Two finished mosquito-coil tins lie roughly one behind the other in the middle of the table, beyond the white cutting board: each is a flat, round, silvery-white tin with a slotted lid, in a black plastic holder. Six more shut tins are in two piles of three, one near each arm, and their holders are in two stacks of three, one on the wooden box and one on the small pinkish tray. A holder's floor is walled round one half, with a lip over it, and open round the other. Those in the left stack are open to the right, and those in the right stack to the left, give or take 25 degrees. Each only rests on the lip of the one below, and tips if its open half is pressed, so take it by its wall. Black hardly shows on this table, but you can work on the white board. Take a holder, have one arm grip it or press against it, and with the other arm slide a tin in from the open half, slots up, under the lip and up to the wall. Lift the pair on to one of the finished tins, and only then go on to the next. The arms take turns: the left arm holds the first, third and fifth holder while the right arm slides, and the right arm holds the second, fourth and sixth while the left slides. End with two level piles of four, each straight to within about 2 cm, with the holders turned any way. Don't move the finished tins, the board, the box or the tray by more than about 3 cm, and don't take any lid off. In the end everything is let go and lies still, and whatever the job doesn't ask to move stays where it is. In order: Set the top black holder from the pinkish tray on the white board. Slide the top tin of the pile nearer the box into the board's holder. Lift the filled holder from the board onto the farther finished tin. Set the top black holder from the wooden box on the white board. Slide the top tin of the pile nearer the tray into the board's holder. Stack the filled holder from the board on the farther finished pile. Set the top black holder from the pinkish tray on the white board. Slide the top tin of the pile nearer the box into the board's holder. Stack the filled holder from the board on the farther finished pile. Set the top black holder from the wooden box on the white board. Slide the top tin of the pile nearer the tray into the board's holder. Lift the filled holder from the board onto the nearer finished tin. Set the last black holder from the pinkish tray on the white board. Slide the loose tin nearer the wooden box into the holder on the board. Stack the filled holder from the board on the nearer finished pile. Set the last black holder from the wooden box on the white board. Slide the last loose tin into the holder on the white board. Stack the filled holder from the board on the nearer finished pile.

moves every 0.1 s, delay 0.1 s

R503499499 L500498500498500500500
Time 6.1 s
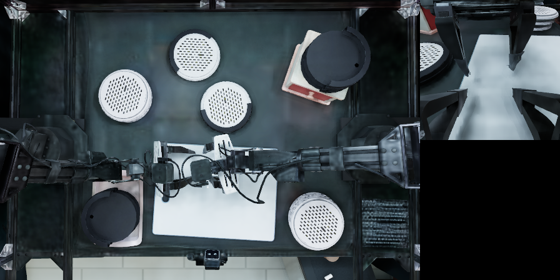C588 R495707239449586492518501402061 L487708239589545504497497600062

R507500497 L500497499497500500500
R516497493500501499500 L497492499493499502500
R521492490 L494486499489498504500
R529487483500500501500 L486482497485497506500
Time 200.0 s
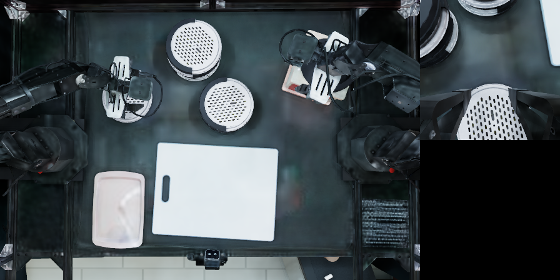C588 R556679298473595512462501407061 L450700289542591497515497599050

R530490526500514499500 L460513505497501501500
R532491526500514499500 L460513504497501501500
R531490526500513499500 L461513503497500502500
R531490526500513499500 L460513503497501502500
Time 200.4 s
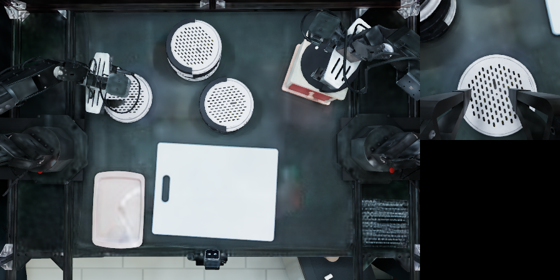C588 R568679305479597514447501415061 L436702292541591496518496598050

R530491524500512499500 L462513502496501501500
R527492523500511499500 L465513501496500501500
R518494517501508499500 L476510499496500501500
R514495515501506500500 L482509497496500501500
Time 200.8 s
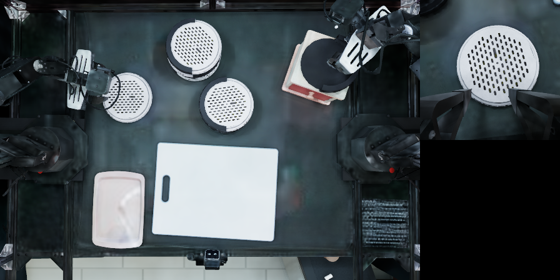C588 R579678312484598515436501423061 L424705295540591496520496598050

R513495514500505500500 L484509497496501501500
R513494515500506500500 L483508498496500501500
R511495512500505500500 L486508496496500500500
R509495510501504500500 L488508496496500500500
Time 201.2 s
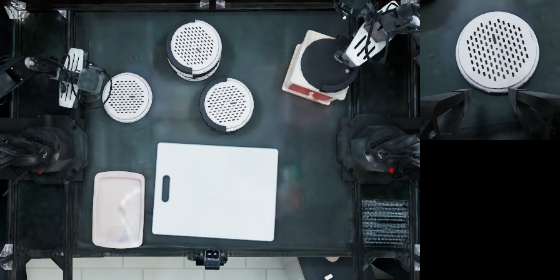C588 R583679315487598515431501427061 L418706296540592495522496598050

R506494509502503501500 L492507495496500500500
R504496508 L493507495496500500500
R504498509501502501500 L494507495496500500500
R505500509501502501500 L493507495495500500500
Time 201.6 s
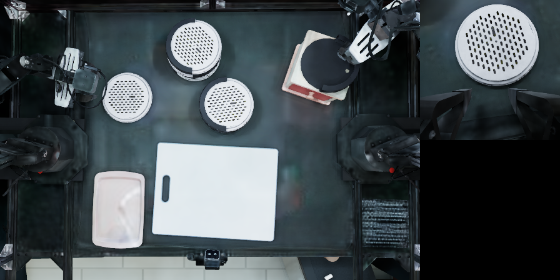C588 R585679316488598515429502429061 L416707296540592496523495597050

R505500509501502501500 L493507494495500501500
R503498507 L495507494495499501500
R501497505 L498506495496499500500
R500497504 L499506494496499500500
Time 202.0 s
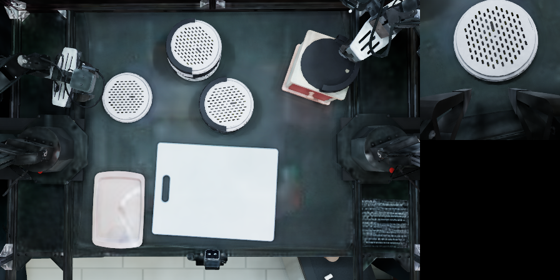C588 R587680318488598515428502430061 L414707296539592495523496597050

R500497504 L499505494496499500500
R500496503 L499505494496499500500
R500496504 L499504495497499500500
R500496503 L499503497
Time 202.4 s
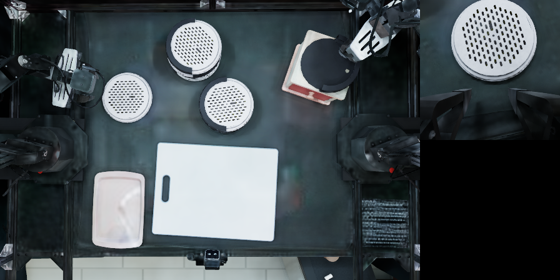C588 R587680318488598515428502431061 L414708295539592493522498597050

R500497503
R500497503
R500498502
hold
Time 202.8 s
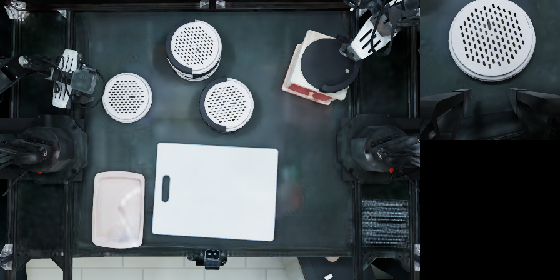C588 R587680318487598515428502431061 L414708295539592492522499598050

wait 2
R500506501
R500512501
R501518499
R501522497
